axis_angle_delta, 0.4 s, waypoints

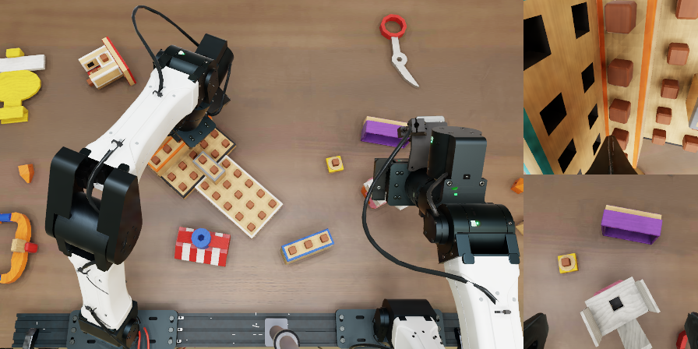R 258 -246 200, 57 0 -82, 1 -100 0, 88. L 365 155 97, 5 32 -94, -67 -69 -27, 0. Camera 32 -2 896, 29 -1 -96, 0 -100 1

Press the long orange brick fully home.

right position: 0.0 0.0 0.0; gripper: 8.8
left position: 0.2 0.1 -1.4; rotation: -0.50 0.86 -0.11 2.7
